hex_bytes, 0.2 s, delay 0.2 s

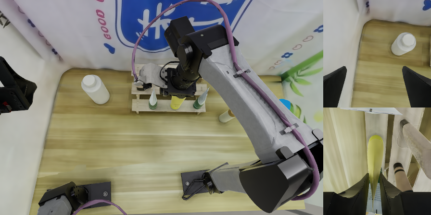R 91 498 212, -21 98 0, -2 -1 100, 16. L -310 348 157, -8 55 83, 99 -1 10, 87. Camera 663, 6 95 31, 100 -6 0

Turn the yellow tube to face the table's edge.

8008008008008008009B4800800800800800800000
